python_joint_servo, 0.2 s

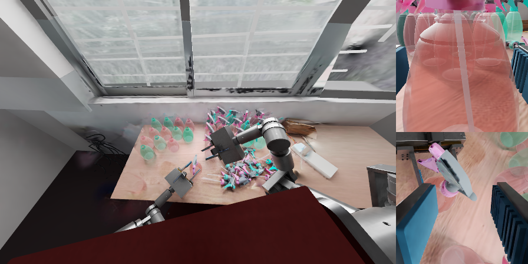R joints 129 -89 58 114 49 -103 126, 303 -104 260, 18 64 -75, 85 28 44, 37. L joints -79 -91 148 -62 -5 -34 14, 314 -40 93, 57 -82 1, -82 -57 -1, 67. Torso joints 194. Base. Head -11 51. Camera 60 -15 754, 61 -12 -78, -20 -98 0
right.servo_j([2.253, -1.550, 1.015, 1.998, 0.849, -1.801, 2.200])
right.gripper.move(0.037)
left.servo_j([-1.380, -1.588, 2.591, -1.083, -0.083, -0.595, 0.250])
left.gripper.move(0.067)
torso.move(0.194)
base.move(0.000, 0.000, 0.000)
head.move(-0.199, 0.898)

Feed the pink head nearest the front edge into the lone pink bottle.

right.servo_j([2.275, -1.476, 0.959, 2.007, 0.904, -1.727, 1.843])
right.gripper.move(0.036)
left.gripper.move(0.060)
head.move(-0.197, 0.897)
